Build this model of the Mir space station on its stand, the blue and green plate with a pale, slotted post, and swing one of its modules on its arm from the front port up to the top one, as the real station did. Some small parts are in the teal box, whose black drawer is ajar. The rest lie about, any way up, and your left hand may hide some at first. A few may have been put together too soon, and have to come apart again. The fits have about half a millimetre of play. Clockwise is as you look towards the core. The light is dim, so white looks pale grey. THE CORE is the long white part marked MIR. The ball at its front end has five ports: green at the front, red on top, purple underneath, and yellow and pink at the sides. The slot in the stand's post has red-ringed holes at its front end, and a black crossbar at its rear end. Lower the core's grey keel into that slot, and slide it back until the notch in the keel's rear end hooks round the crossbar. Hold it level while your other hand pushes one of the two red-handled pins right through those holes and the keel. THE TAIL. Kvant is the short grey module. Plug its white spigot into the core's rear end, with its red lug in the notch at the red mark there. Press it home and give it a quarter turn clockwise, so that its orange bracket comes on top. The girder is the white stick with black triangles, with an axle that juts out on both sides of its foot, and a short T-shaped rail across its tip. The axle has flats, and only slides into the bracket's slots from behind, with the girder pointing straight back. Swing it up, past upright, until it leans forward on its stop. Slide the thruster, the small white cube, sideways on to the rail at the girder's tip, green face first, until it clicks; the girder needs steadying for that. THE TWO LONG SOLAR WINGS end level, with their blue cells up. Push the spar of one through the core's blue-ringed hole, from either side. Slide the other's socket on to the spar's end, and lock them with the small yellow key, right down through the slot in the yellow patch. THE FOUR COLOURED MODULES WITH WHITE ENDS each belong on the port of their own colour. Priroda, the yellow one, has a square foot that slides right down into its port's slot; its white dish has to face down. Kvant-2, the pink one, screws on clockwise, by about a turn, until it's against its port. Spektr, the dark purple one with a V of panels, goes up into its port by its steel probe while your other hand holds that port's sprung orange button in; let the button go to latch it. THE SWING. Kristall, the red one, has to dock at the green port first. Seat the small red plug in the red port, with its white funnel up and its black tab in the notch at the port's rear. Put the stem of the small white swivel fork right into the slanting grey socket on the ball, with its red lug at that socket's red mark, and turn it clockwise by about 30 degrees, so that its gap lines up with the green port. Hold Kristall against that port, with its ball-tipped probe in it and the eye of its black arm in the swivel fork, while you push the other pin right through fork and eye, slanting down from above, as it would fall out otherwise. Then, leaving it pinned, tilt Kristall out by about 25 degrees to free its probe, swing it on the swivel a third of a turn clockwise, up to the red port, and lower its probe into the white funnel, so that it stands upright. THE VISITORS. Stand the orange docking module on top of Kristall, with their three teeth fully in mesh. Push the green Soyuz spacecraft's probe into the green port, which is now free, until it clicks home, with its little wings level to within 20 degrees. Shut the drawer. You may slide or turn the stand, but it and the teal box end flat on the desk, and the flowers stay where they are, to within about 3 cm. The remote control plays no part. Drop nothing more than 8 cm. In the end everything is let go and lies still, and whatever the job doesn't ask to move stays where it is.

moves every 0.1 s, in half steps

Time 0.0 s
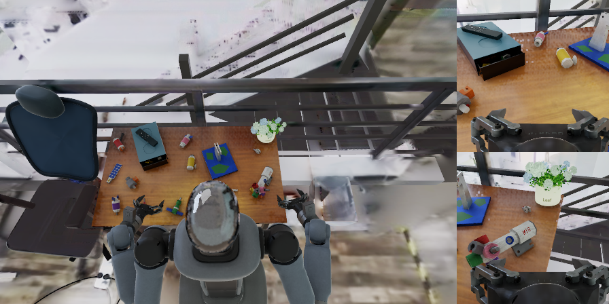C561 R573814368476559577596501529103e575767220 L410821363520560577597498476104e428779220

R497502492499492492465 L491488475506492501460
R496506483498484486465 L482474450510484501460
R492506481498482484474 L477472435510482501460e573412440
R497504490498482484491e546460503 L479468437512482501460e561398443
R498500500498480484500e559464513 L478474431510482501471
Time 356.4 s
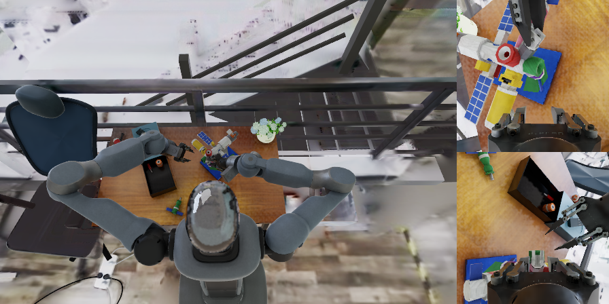C561 R475792397439568541452428550028e610742347 L455805411542587525464542417041e368700331

hold
hold
R509490495 L470508499501506508485
R518482488 L440518497502512518485
R518476486 L436520497502512520489
R518476484 L438518497500512518500
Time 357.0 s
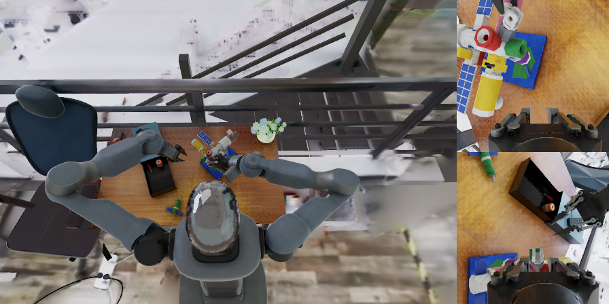C561 R478789395440569541452428550029e612741344 L444808410533591523452538420026e368699330

R520476484 L432520496500514520500
R518478486 L436520499502512518500
R509486491 L438518497502512518500
R502494496 L432520494500514520500
L438518497500512520500
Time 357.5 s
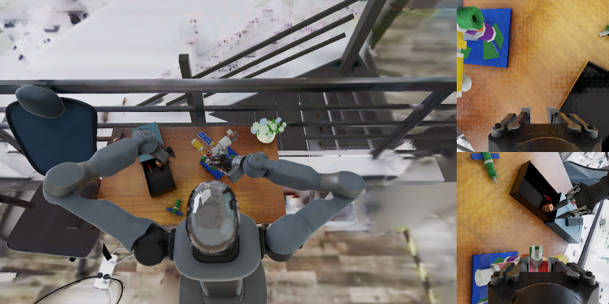C561 R481786394440568541452428550029e615739341 L427813409519596521437528428026e367697328

L436520497502512520500
L434520496502516520500e495504493
L438520495500514518500
L438520495500512518500
L432524492500514520500
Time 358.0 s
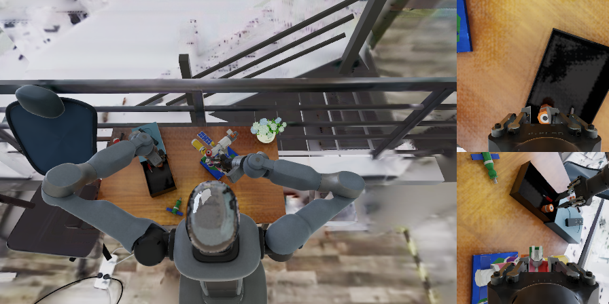C561 R481785393439568541452428550029e615739341 L411818409504598521424517437026e367698327

L438520493500512518500
L438520495500512518500
L440518497502512518500
L446518496500510516500
L466512496499508510500
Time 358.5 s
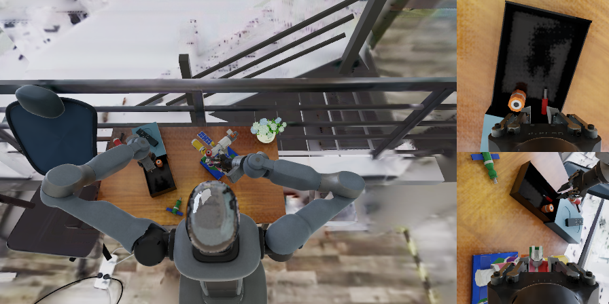C561 R481785393439568541452428550029e615739341 L396823408491597522416504445026e366698327

L480518502499506506500
L488524503
Re498510500 L490526501e499514510
Re498510500 L492520503500500502500
L496516504
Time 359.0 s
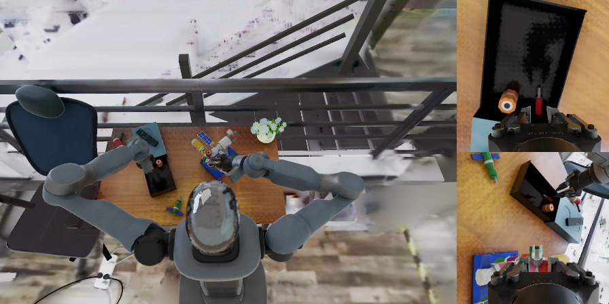C561 R481785394440569541452428550029e615740341 L392828408489597521415502447026e366700328

L498512504502502502500
L500510504
L500512502
L498512502
L496510504
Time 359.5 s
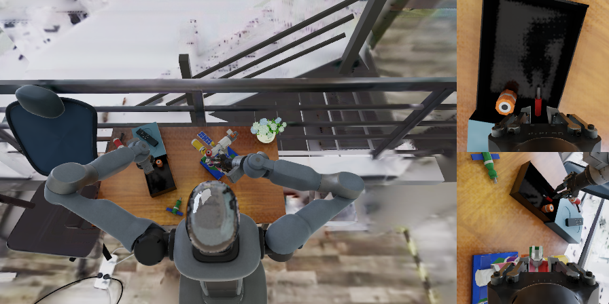C561 R481785393440569541452428550029e615740341 L391830409488597522415502447026e367701330

L498506502
hold
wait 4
L498516502
L497528506
L495530505
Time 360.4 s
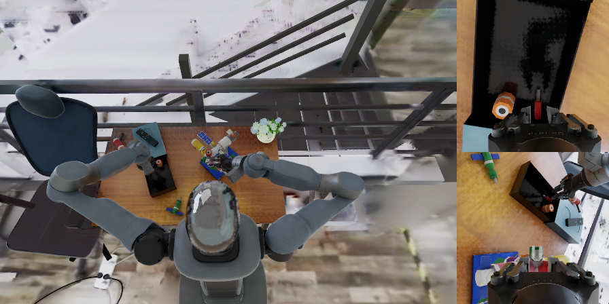C561 R481785393439568541452428550029e614740341 L391835409488597522415502448026e368702332

L495522505
L497512506
L499510506
L501510506
L501510506
